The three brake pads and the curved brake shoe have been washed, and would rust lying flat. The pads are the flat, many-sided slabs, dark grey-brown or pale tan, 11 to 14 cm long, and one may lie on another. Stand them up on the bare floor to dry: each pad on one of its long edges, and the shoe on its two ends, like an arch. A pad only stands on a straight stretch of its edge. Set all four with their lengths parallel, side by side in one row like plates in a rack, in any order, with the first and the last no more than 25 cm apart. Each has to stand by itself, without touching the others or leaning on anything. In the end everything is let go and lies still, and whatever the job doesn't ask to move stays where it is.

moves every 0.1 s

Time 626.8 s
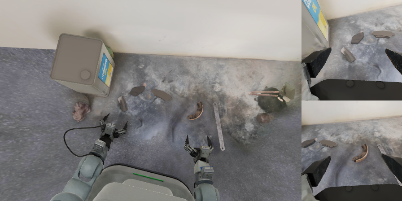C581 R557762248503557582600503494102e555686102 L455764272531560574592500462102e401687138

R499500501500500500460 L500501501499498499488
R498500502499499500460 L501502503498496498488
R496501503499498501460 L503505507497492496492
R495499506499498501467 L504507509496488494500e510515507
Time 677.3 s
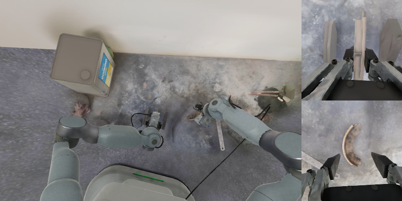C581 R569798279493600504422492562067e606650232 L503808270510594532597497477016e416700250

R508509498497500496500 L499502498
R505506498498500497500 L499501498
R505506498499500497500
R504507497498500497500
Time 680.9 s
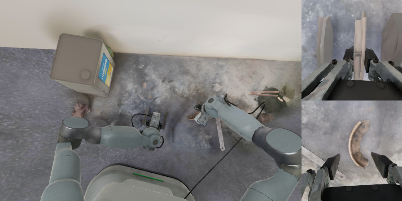C581 R573802278501600500422501563067e602654235 L504813270510594532597497477017e418702249

R500509499 L500500500500500500520
R499517498500499501500 L500500500500500500516
R499523498 L500501500
R501525498 L499499500
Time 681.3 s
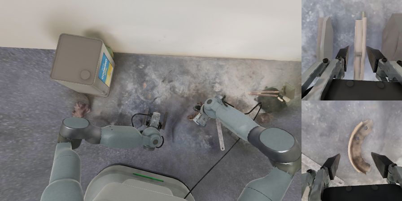C581 R572809277500600500421500562067e600659235 L504813270510594532597497477034e418702249

R501524498 L500496500
R501518500501500500460 L500491500
R501512500501500500460 L500488500
R501505501500500499460 L500485499
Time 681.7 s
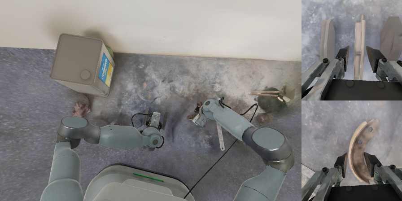C581 R572815277500600500421500562034e597664236 L503810270510594532597497477034e417701250

R501502501500500499463 L500482499
R500501501500500500469 L501478499
R500501500500500500469 L501475499
R501501500500500500469 L501476499e491496500
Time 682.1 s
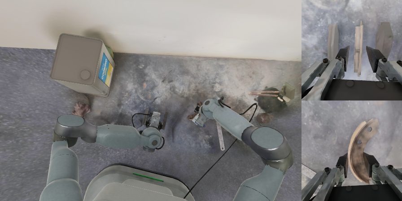C581 R572816277500600500421500562031e597664236 L503801270510594532597498477034e415699251

L501479499e492497499
R500492500 L501485499
R500485500 L501489498
R500482503 L500491500
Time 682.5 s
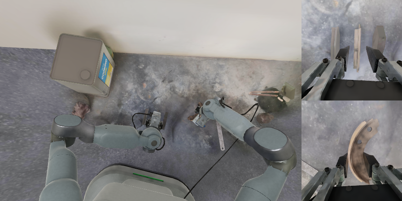C581 R573813276500600499421501562031e598662235 L504795270510594532597497477034e413698251

R500488504e507494496 L499495500
R500491503e507496496 L499497500
R498491502
R498490502 L500498500
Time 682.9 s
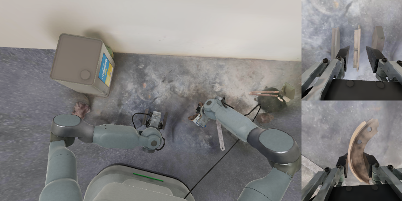C581 R573810276500600499421501562031e601660234 L504794270510594532597497477034e413698252

R499489505 L499498500
R500489505 L499498500
R499490504 L499498500
R499491504 Le500495505
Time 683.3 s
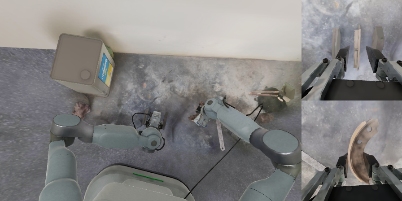C581 R573806276500600499421501562031e602658234 L503794270510594532597497477034e413697252

R499494504 Le500495505
R500496504
R500498504 L500500498
R500498504
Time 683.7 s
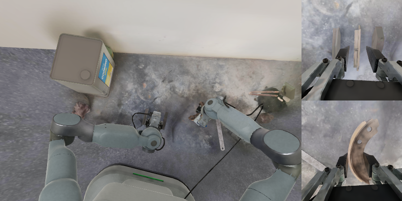C581 R573806276500600499421501562031e602657234 L504793270510594532597497477034e413697253

R500498504
R499498504
R499498503
R500498503
hold
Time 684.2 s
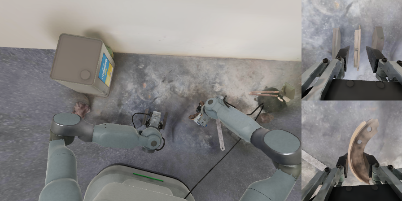C581 R573805277500600500421500562031e602657234 L503793270510594532597497477034e413696253

hold
hold
hold
R496496499499502501490 L501500500500500499514
R493492499498504502490 L501499500500500499514
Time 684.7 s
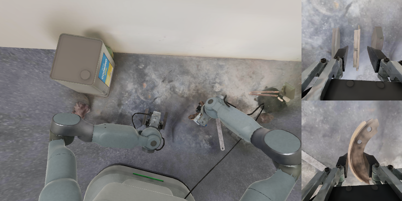C581 R572804277499600499423500563031e602656234 L504793270511594532597497477042e413696253

R486484500495507504490 L500499500501500500509
R481478499492511505490 L502498500
R479477502491513506490 L503497498500500499500
R480480503491514507490 L504496498
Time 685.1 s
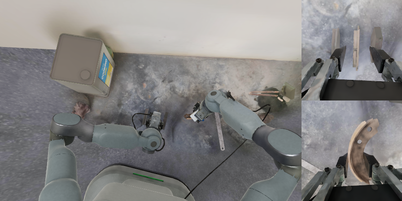C581 R563796275489599487435503576031e602655234 L504793269511594533597496477048e413696253

R482487503491515507490 L503496499501500498500
R484492502491515507490 L504495500
R485497499490514507490 L504495499500500498500e498495504
R486499498489515507490 L504494499501500497500e498495504
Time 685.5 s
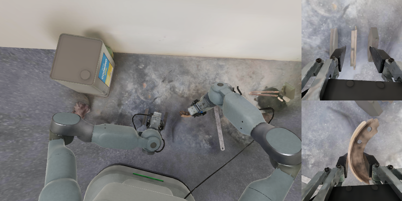C581 R556792276475594477452509587031e601658235 L506791269514593534597494477048e412696254

R486499499490515507490 L505492500502500497500
R486499499490515507490 L505493498501500497500
R486499498489515507490 L506492499501500497500
R485499498489515507490e495521495 L505492499501500497500
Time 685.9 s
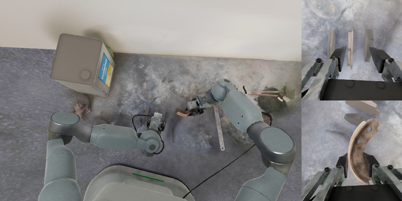C581 R549790275459586470471519594031e598664235 L507788268517592535597491477048e411695254

R486499498490515506490e496521493 L506490499501500497500
R484499498490516507490 L507490499501500496500
R484498498489515507490 L508489499502499496500
R485499498489515507490 L507489499502499496500
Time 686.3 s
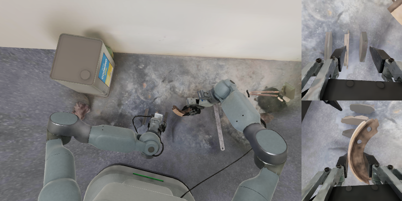C581 R542789275443576469490531595031e596671232 L510784268521590537596487477048e411695254

R485499498490515507490 L508489498501500496500
R486499497489515507490 L508488498501500496500
R487498497489515507490 L509488499502500496500
R489498497489515507490 L508488499502500496500
